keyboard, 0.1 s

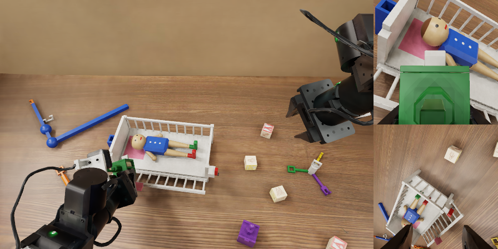R 200 431 322, -25 91 34, 30 41 -86, 39. L -172 590 296, 15 55 82, 92 -39 10, 39. Camera 703, -3 80 61, 100 4 0

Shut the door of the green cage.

L> a5 f2 s1 k1 q1 x12
